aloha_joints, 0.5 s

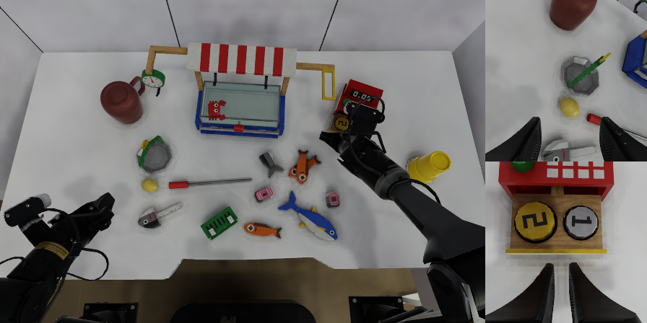R joints 17 104 -62 -42 34 71, 411 -266 42, 48 -23 -85, -38 -92 3, 10. L joints -9 44 -34 2 38 -37, 237 274 171, 70 -11 -70, 28 -87 41, 44. Camera 127 2 757, 31 -1 -95, -2 -100 0
[-0.164, 0.760, -0.596, 0.042, 0.665, -0.653, 0.44, 0.291, 1.813, -1.077, -0.731, 0.602, 1.241, 0.10]

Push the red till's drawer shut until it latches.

[-0.164, 0.760, -0.596, 0.042, 0.665, -0.653, 0.45, 0.312, 1.777, -0.974, -0.901, 0.513, 1.434, 0.00]
